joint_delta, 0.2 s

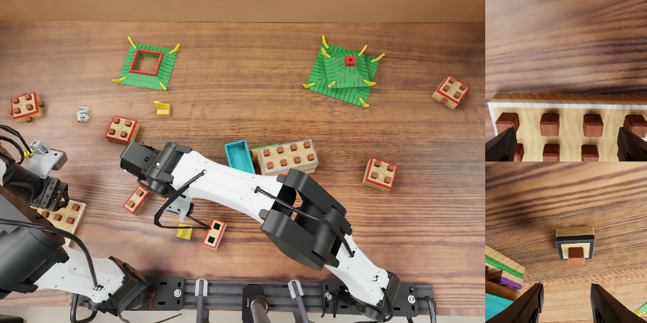R joints 65 130 105 -59 29 -102, 275 130 65, 47 -12 -88, 28 96 2, 31. L joints 46 100 62 -51 -1 60, 202 468 47, 1 1 -100, -21 -98 -1, 67. Camera -7 14 837, 36 2 -93, 2 -100 -1

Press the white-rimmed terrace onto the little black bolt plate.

R452436500476476593501 L502515480527496508499
